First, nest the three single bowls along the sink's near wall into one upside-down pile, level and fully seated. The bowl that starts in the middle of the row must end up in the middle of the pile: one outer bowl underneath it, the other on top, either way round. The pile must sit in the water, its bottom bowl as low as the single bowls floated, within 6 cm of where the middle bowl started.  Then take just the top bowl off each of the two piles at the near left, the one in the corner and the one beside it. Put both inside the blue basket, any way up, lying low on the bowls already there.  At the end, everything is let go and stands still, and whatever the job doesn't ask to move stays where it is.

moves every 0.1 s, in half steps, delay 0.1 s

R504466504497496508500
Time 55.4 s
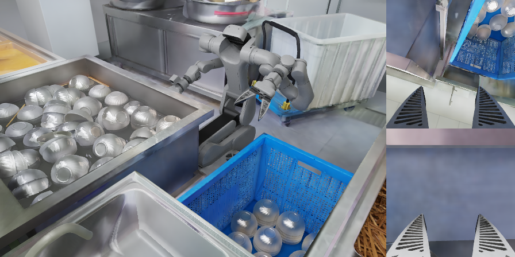C534 R445718622437536432427500568119e571676728 L558669527438538432578530445119e659690614

R508434509493494519500
R513406512490490525500
R518396514488488529500e506430540
R515388508487488530500e498446537
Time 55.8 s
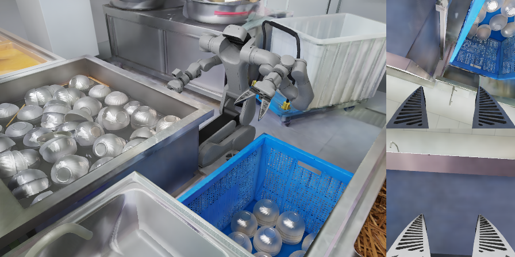C534 R446702623436522426424494564119e572669732 L558669527438538432578530445119e659690614

R515390502487486530500
R509388489485484529500
R503390479484484527500
R494390460482482524500
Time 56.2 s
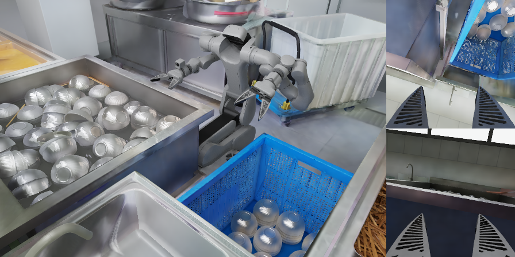C534 R448679623441501419420483558119e569666736 L558669527438538432578530445119e659690614

R488392444482480522500
R478408424485478516500
R470420409488476511500e329642494
R471442413497480505500e326612488
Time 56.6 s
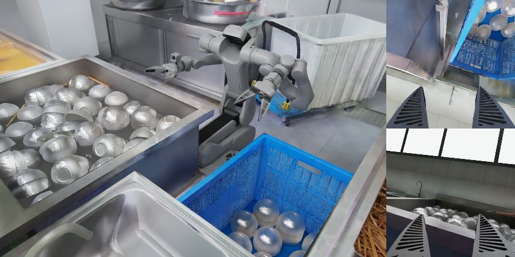C534 R445660611454486412415479548119e552686737 L558669527438538432578530445119e659690614

R473462425501484501500
R474470432503486500500
R479478455503492500500
R479480455507494499500
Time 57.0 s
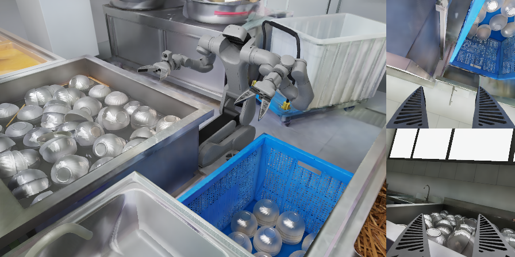C534 R440654597464486408410480538119e521703732 L558669527438538432578530445119e659690614

R471482443512494495500e355512463
R467478436513492497500e334500452
R477480456510494499500
R473478457514498498500
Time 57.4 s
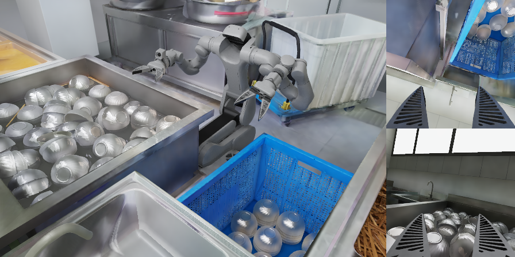C534 R434651585469496405407481531119e491704723 L558669527438538432578530445119e659690614

R468480446520498496500
R461470441521498497500
R461468441526500496500
R457462442531504496500
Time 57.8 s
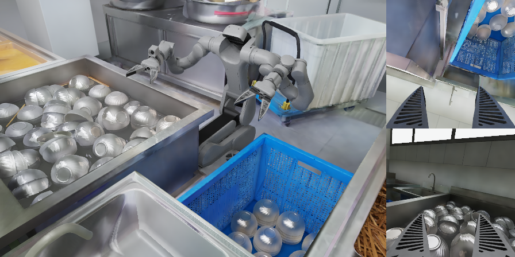C534 R430651575471511405405484527119e468695712 L558669527438538432578530445119e659690614

R458456462523504501500e391364471
R450446467521508503500e414334493
R458466452531508496500
R450446477518510503500e445380453
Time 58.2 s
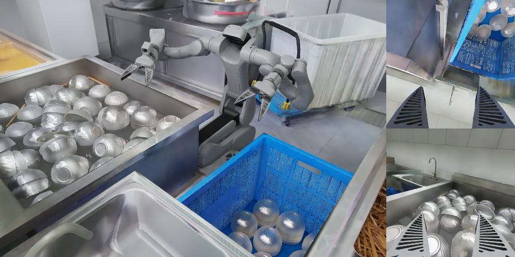C534 R426651564473533409404484523119e446670702 L558669527438538432578530445119e659690614

R442430474521514500500e446396393
R449430460527514497500
R457426445531514496500e465366336
R456420438534514496500e486340339
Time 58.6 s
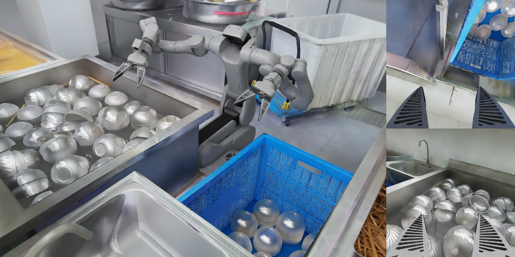C534 R417650559468550419405485528119e437651686 L558669527438538432578530445119e659690614

R449418436536520498500e508324352
R444416437533526498500e534316363
R441420440523532501500e551338385
R442426444515532505500e563374396
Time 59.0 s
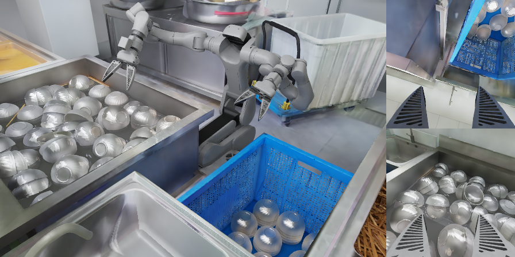C534 R407646548461570440409482537119e438626661 L558669527438538432578530445119e659690614

R471450461505520503500
R471472467502520506500
R448496469507532507500
R466498477505522506500e540470454
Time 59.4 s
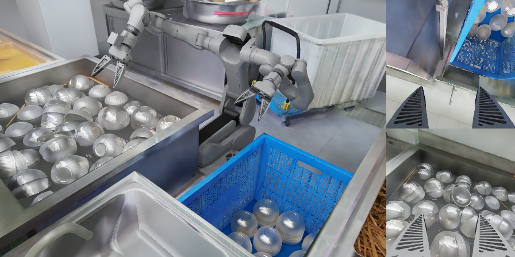C534 R397640541449573453418477553119e447612646 L558669527438538432578530445119e659690614

R468496488505516512500e533478468
R446500497508522515500
R454506496506520510500
R467514514510506505500
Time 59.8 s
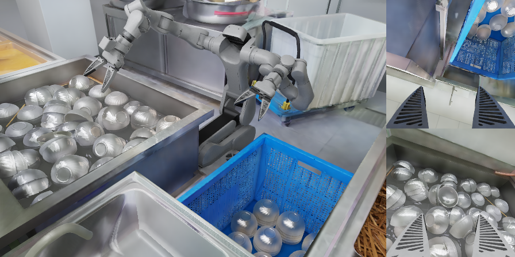C534 R386640539437570466430468564119e456608635 L558669527438538432578530445119e659690614

R457526536518498503500e524492482
R449528548520496501500e528492478
R471498528510498502500
R486514536510492494490
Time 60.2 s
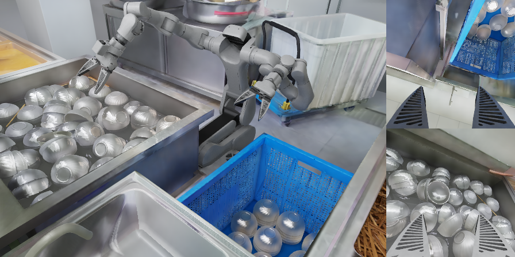C534 R377643546435571473431460560119e461608631 L558669527438538432578530445119e659690614

R478524554515484492490e467472550
R469510568515482492500
R480500544507490493500
R493502544503492492494
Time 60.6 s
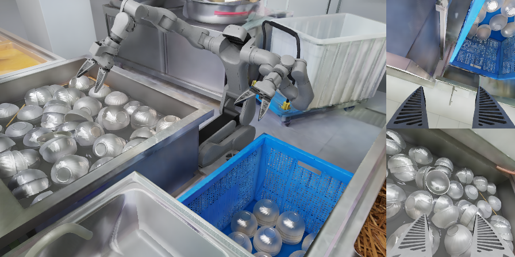C534 R373648555442577474423459549108e456604638 L558669527438538432578530445119e659690614

R492510560505488490494
R484510578506486489500e469458592
R488502553505490493500e489462563
R499488541499492493495
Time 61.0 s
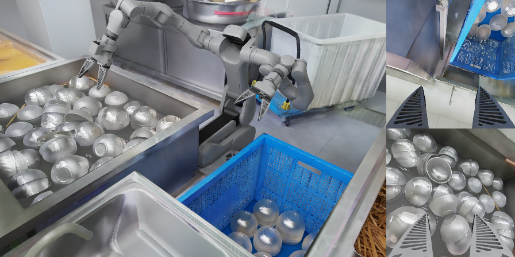C534 R371652568450582474417462541102e451600651 L558669527438538432578530445119e659690614

R505500554499492490495
R500506575499492490500
R500502551499494493500e495478563
R504500550496500493500e501478561
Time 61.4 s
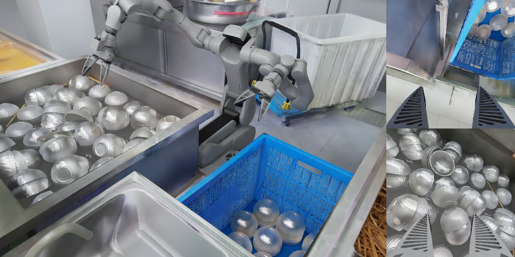C534 R372653579457586472412468536098e448595664 L558669527438538432578530445119e659690614

R517496552494500490500
R516500569494502490500
R510502550496502493500
R514504552495504491492
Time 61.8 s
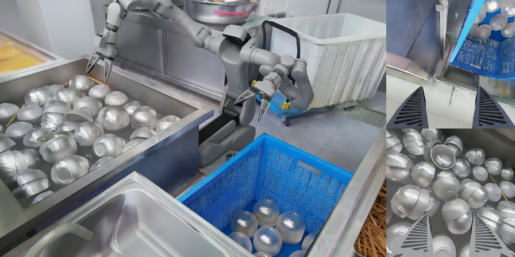C534 R374654590463587469410475537098e448593677 L558669527438538432578530445119e659690614

R520506562492508488492e510488569
R524506572491510487500e515486577
R515488541493506495500
R517492541492506494500
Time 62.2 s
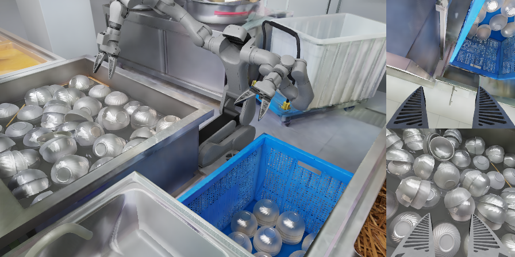C534 R378656602468589467411483542089e449592689 L558669527438538432578530445119e659690614

R522506561492508488500
R525508571491510487500e517502570
R520502547493508493500e520492549
R512504532495506494495
